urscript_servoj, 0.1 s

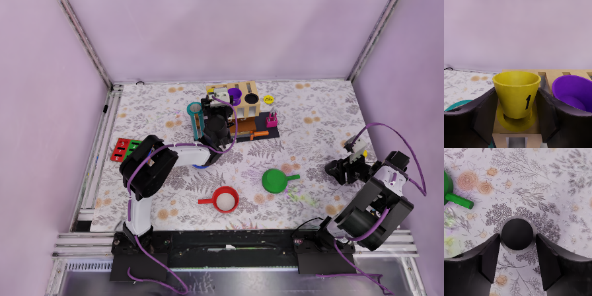R joints -45 75 36 -35 -56 -70, 246 -380 91, 70 47 -54, 55 -83 0, 49. L joints -44 113 63 63 -51 10, 460 54 236, 98 13 15, 13 -99 1, 48. Camera -180 15 967, 50 2 -86, 0 -100 -2
servoj([-0.7833, 1.3061, 0.6369, -0.6119, -0.9807, -1.2185]) # right
rq_move(110) # right
servoj([-0.7700, 1.9734, 1.0983, 1.0976, -0.8820, 0.1756]) # left
rq_move(114) # left

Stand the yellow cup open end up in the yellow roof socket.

rq_move(148) # right
rq_move(76) # left
